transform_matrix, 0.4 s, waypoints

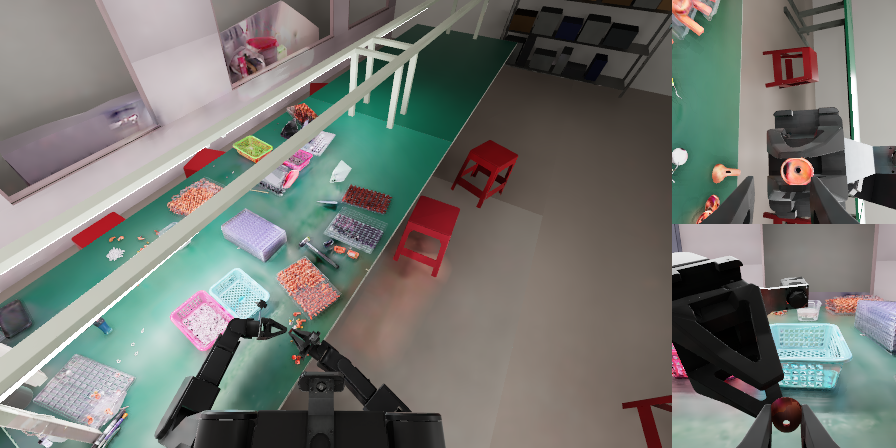R 372 128 101, 52 84 18, 85 -52 -2, 14. L 378 163 106, 8 -95 -30, -21 -31 93, 27. Camera -76 -22 1215, 66 -1 -75, 1 -100 1
right matrix: -0.071 0.853 0.517 0.372 -0.162 -0.521 0.838 0.128 0.984 -0.024 0.176 0.101; gripper: 0.014
left matrix: 0.975 -0.206 0.083 0.378 0.017 -0.306 -0.952 0.163 0.222 0.929 -0.295 0.106; gripper: 0.027

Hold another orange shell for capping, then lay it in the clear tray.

right matrix: -0.057 0.858 0.510 0.329 -0.159 -0.512 0.844 0.138 0.986 -0.033 0.166 0.094; gripper: 0.010
left matrix: 0.840 -0.535 -0.087 0.397 -0.322 -0.364 -0.874 0.162 0.436 0.762 -0.478 0.101
